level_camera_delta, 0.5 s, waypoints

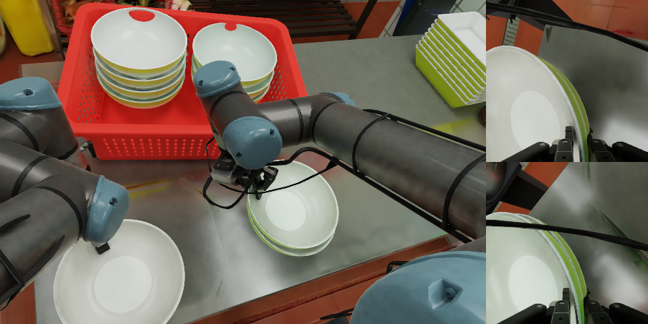R 158 670 358, 41 90 -17, -83 44 34, 14. L -146 669 217, 26 90 -35, -55 44 71, 14. Camera 775, 16 83 54, 98 -19 0

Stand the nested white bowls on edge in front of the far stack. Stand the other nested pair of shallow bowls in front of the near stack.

R492365510538532531486 L510363556545517518487
